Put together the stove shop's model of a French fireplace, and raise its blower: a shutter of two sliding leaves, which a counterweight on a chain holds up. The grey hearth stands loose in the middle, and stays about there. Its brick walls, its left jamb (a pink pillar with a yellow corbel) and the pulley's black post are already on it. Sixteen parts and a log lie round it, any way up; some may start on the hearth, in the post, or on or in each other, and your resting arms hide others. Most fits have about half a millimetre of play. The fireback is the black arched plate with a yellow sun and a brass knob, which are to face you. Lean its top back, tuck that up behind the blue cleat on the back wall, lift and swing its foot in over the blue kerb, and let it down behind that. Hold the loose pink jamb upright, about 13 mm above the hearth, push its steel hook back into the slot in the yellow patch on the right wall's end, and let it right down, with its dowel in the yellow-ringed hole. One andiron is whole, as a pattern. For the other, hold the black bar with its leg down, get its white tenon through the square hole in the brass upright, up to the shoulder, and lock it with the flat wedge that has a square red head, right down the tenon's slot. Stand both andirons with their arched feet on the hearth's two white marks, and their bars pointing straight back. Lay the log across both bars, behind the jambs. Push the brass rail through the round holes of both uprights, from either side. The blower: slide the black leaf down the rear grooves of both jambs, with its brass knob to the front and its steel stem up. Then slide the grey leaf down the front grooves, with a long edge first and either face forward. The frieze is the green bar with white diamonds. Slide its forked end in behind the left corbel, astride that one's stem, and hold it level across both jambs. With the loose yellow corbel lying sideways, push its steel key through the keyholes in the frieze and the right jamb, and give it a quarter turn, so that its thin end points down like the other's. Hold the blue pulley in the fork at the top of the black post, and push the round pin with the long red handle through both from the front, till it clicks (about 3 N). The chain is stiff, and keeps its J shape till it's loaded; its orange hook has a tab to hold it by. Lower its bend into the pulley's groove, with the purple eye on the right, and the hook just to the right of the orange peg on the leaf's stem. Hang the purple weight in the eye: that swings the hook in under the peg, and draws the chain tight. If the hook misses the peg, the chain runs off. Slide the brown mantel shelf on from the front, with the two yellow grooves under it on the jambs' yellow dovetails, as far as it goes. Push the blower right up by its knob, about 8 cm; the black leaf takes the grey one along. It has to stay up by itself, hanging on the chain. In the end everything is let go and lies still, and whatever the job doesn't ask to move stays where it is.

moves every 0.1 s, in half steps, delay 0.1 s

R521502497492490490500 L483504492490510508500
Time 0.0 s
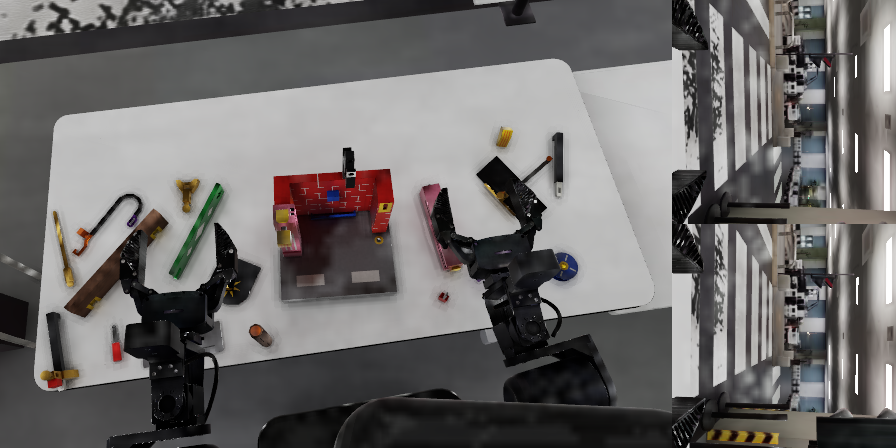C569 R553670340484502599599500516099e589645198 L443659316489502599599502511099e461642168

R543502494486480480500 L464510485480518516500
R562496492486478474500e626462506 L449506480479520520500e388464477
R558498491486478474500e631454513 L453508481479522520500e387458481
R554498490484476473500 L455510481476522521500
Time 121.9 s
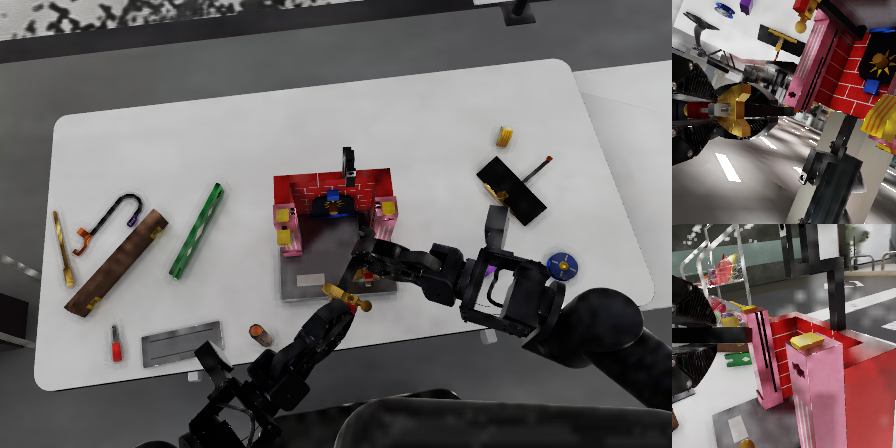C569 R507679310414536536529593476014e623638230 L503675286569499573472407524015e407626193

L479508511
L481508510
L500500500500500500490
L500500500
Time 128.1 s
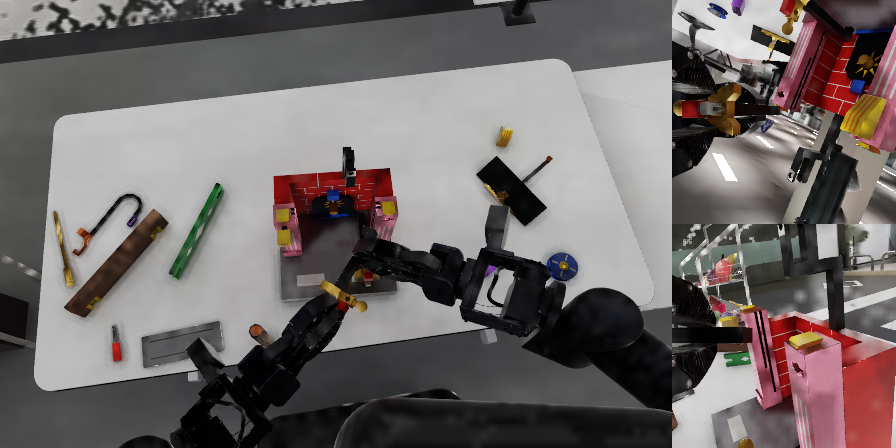C569 R508679310414536536529593475014e623638230 L500676288568499573472407524030e407625194

hold
hold
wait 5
R524486493 L486498480
R550470487498500500490 L474498463
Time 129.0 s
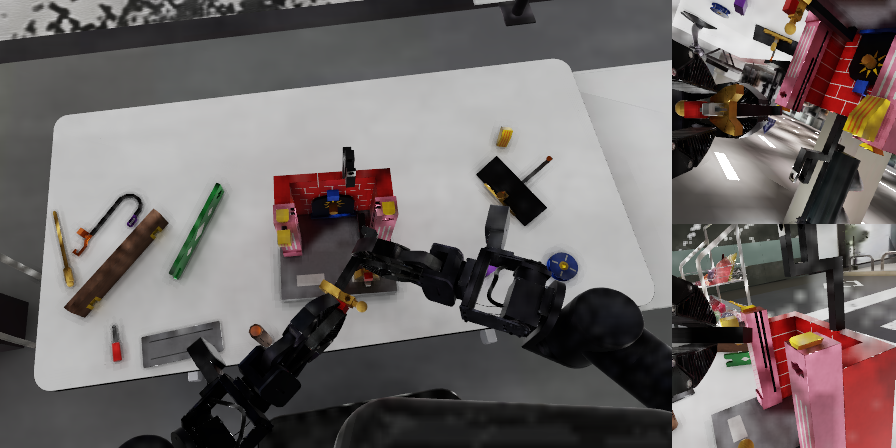C569 R508679309414536536529593475014e624637230 L500676287568498573471407524031e406625193

R559468487 L471504456
R541458510494502501490 L473490467507508506500
R526448529487502501490 L471476476514514510500
R517442539492502500490 L468474486516514510500
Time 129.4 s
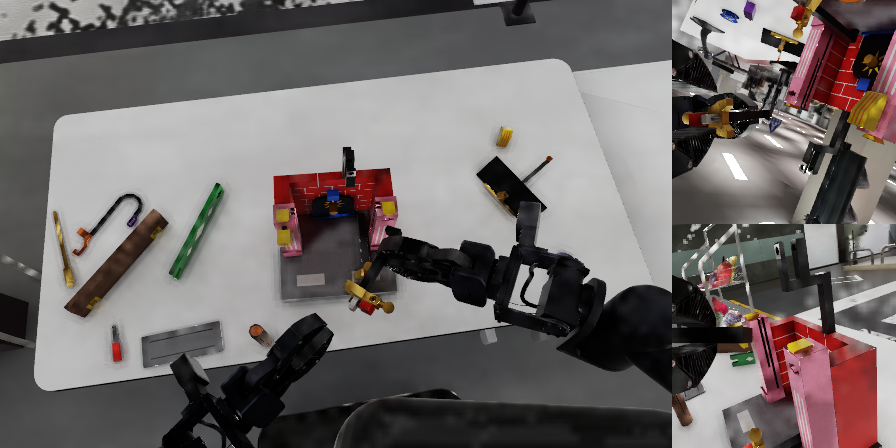C569 R517672309414538534529591471014e631631229 L494674280571497570474406522031e402618192

R482462533496504493490 L475472492516514512500
R447480524495508488490 L481472495518514512500
R429480512496508493490 L482470498518514511500
R427488505498506493490 L484474498518514511500
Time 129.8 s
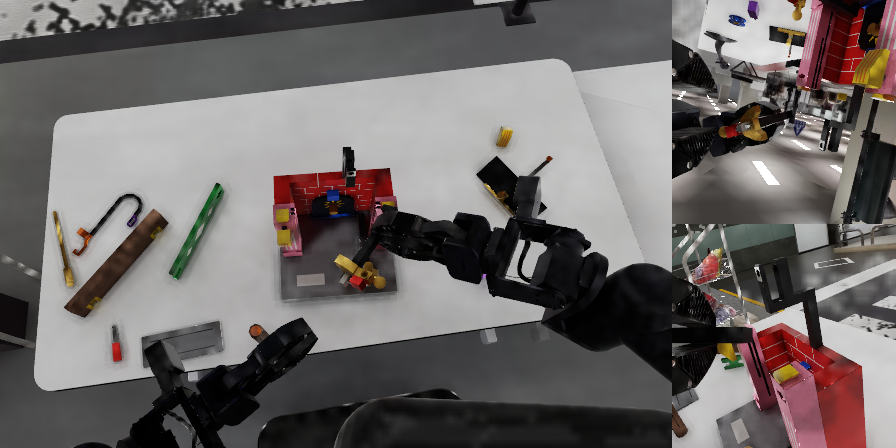C569 R513666315418546535534587465014e627635234 L490668278578494562483402512031e397611195

R425500503496506491490 L484474500518514512500
R424502498496506491490 L484476500516514512500
R424500498496506491490 L484476500518514511500
R422502498497506489490 L484476500518516511500
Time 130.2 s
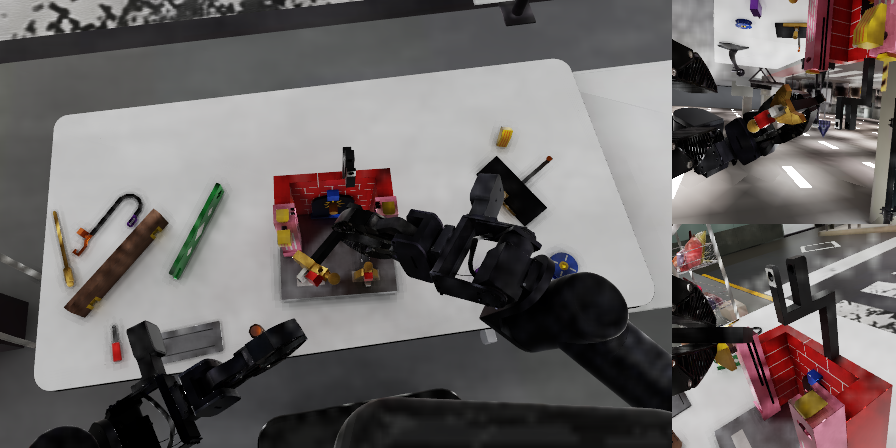C569 R499667315425554538539583461014e613644237 L487663277585494552492400501031e395606197

R424504498497504489490 L483480502516514512500
R424502498497502487490 L484480506518514512500
R425502503500502484490 L487480503518516512500
R423498504500500484490 L485482504518514512500
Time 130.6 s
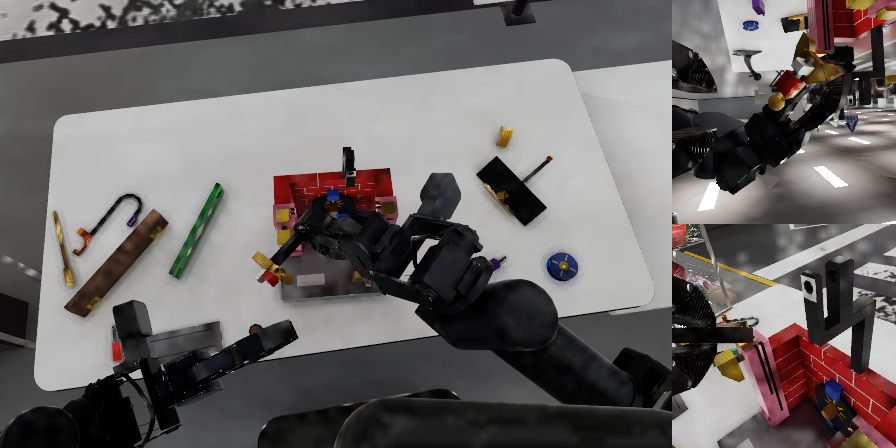C569 R485669315432562539547578458014e595651242 L485659276591495541499401489031e393602200

R425498503500500484490 L485484504518514511500
R424498506500502482490 L486484505518516511500
R425498503498500481490e423486564 L486484507516514512500
R454496501500500492490e469484560 L486482509519516515500
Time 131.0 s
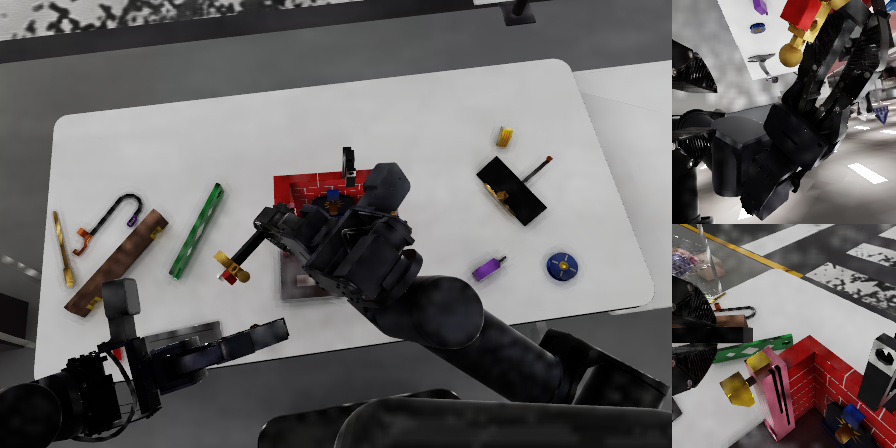C569 R470669316442571539557570457014e579652249 L483656276595498530505403477031e392600202

R485496504 L484480506523522516500
L483478512527522517505
L484480515527522517505
Re515488532 L487482513525522516500
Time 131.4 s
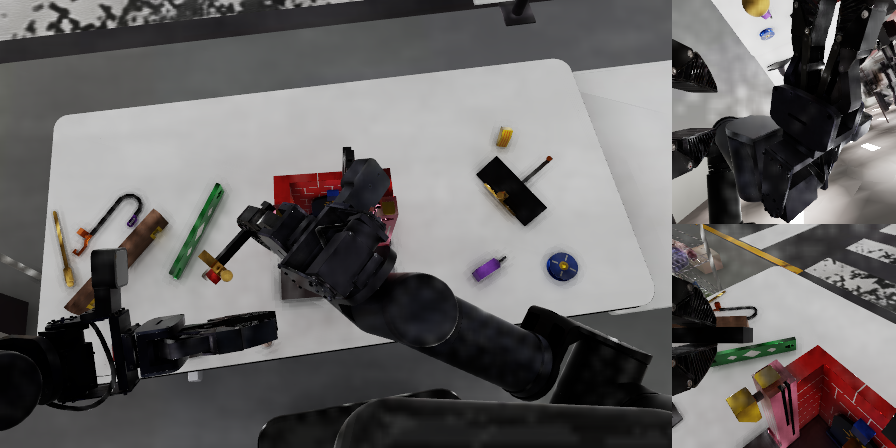C569 R467669317444572540558569457014e576650256 L480653276599505514511409460033e392599204

Re517486539 L486482515525522514500
L484482515525524514500
L486484515525522516500
L486484517525522516500
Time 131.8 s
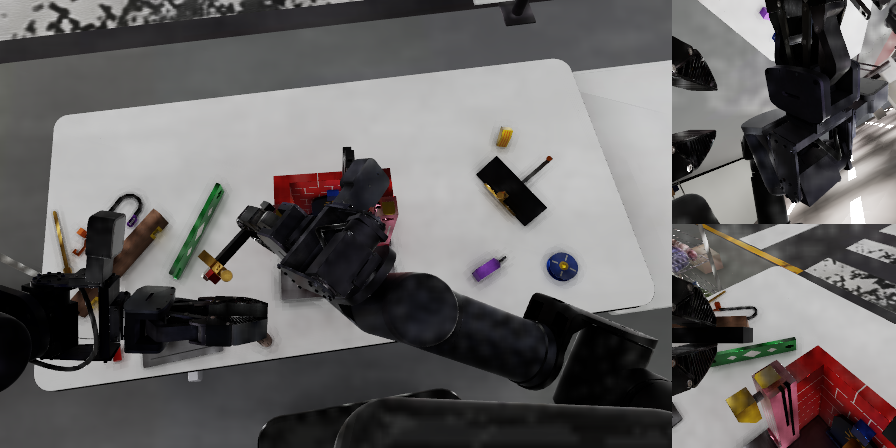C569 R466669317443572540558569457014e577649260 L477650278599516499512419443035e392601209

Re514484534 L487486513525524514500
Re515482539 L486486517525524514500
L484486517525522516500
L484486515525522516500
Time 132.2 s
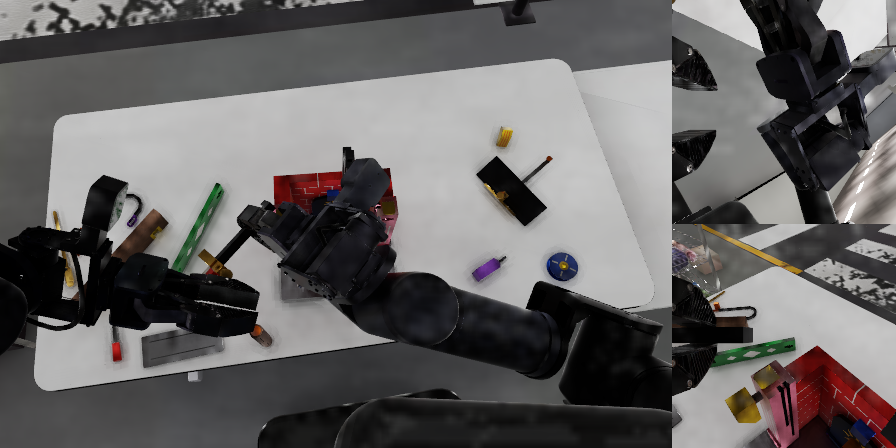C569 R466669317444572540558569457014e579647263 L474648280595529485509432427035e393603214

L487488513523524514500e507512524
Re508486527 L487490513523524514500e508512527
Re509486529 L484490515525524514500
L484490515525524514500
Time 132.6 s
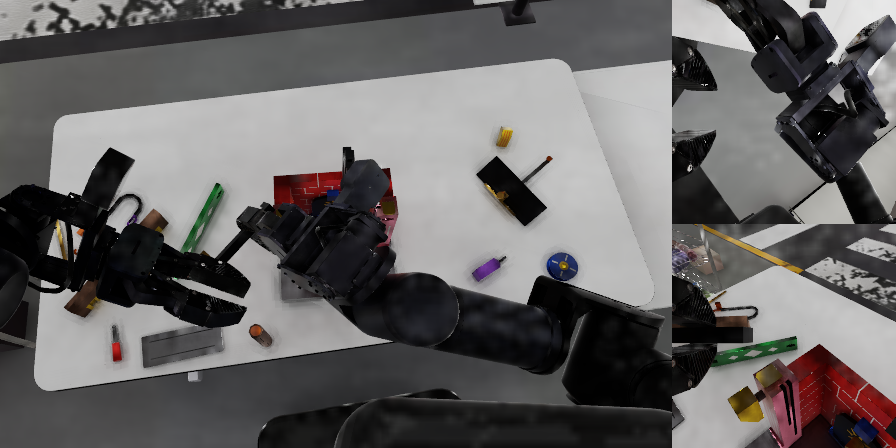C569 R466669317443572540558569457014e579646265 L470647283587543475502446416035e394604219

L487492513523524514500
L484496515523524516500
L482496514525524516500
Re507488522 L485498513525524514500
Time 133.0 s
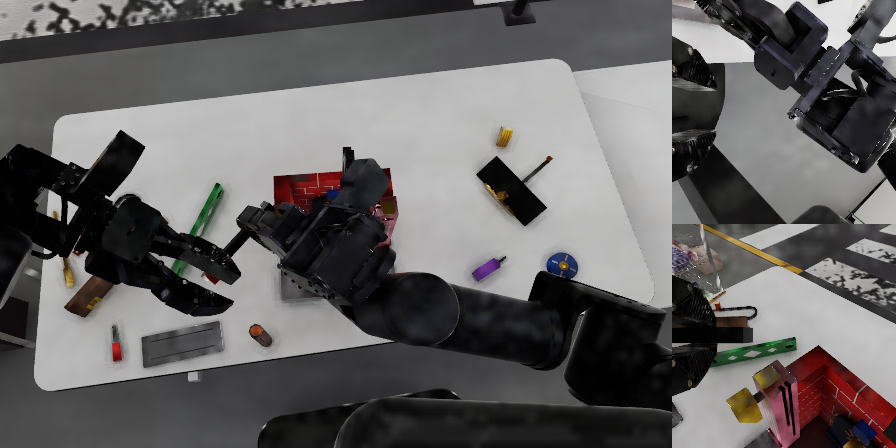C569 R466669317443572540558569457014e580645267 L467646285576557469492461408035e394604224

Re507486524 L485500513523524514500
L485502513523524516500
L484504515523524516500e498482516
L484506515523526514500e496478516
